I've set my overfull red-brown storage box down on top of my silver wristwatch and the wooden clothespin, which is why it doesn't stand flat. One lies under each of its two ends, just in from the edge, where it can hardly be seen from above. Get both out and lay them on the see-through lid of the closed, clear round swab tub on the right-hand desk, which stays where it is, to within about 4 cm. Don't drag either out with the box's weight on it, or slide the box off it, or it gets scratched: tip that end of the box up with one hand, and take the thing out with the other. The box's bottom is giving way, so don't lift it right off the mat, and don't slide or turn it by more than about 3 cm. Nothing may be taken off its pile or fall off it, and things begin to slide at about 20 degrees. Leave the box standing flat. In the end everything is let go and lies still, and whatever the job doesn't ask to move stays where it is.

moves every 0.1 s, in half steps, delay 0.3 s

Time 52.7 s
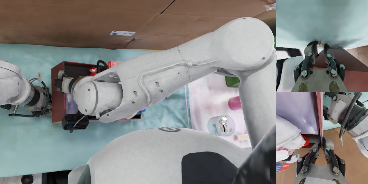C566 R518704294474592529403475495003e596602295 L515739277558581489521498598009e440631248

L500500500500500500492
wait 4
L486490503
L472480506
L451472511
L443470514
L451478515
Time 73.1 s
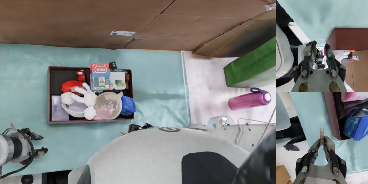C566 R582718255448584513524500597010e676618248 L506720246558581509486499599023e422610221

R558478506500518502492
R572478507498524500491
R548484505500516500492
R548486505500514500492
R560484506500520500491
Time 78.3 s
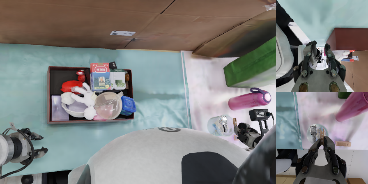C566 R689714263495585553600502507010e682583214 L506720246558581509486499599023e422610221

R502510500
R500510500
R500510498
R500510498
R500510500
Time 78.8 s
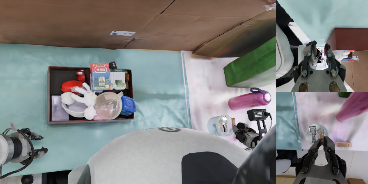C566 R689716263495585553600502507010e683585215 L506720246558581509486499599023e422610221

R500510500
R500508500
R500506498
R500504500
R500504500
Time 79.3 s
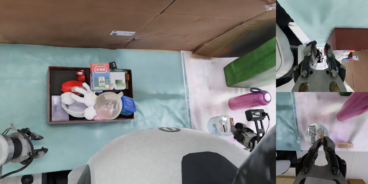C566 R689719263495585553600502507010e683586216 L506720246558581509486499599023e422610221

hold
hold
hold
hold
R500500500
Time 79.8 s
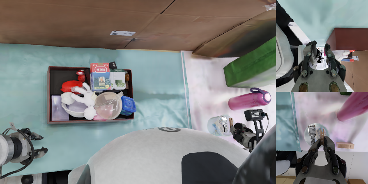C566 R689719263495585553600502507010e683587217 L506720246558581509486499599023e422610221

hold
hold
hold
R500500500500500500514
R500500500500500500509
R500500500500500500505
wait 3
R500482496
R501464492
R495440486
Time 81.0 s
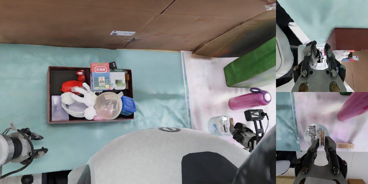C566 R689719263495585553600501507017e683585215 L506720246558581509486499599023e422610221

R489424479
R486416475
R482412473
R483428477e465430482
R489446481e472444494
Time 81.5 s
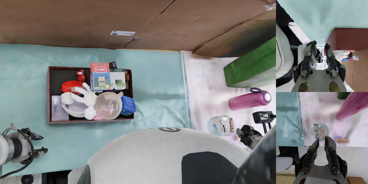C566 R687704259495585553600502507017e679574209 L506720246558581509486499599023e422610221

R493472488
R498490496
hold
hold
hold
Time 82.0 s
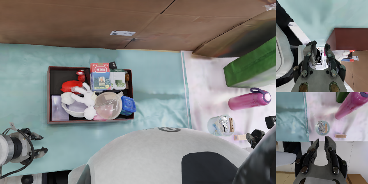C566 R685693255495585553600501507017e673563204 L506720246558581509486499599023e422610221

hold
hold
hold
hold
hold
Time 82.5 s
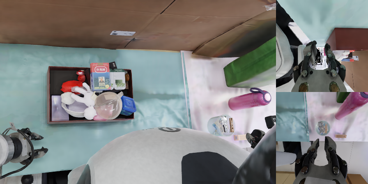C566 R684693255495585553600501507017e673563204 L506720246558581509486499599023e422610221

hold
hold
hold
hold
hold
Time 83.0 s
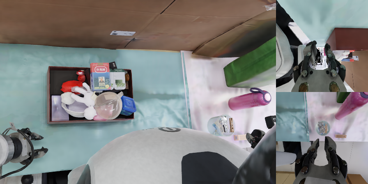C566 R684693255495585553600501507017e673563204 L506720246558581509486499599023e422610221

done
